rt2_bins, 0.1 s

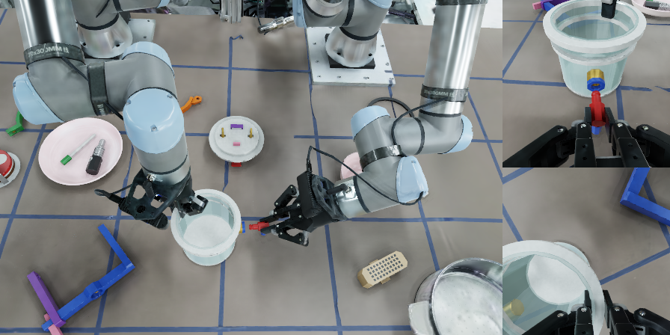R 576 -94 106, 0 0 -100, -42 -91 0, 16. L 592 90 63, 6 -78 -62, -100 -8 0, 18. Camera 876 14 801, -50 5 -86, 1 100 5

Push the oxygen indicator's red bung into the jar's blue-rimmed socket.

0 128 128 128 128 128 128 255 128 126 128 128 127 128 255
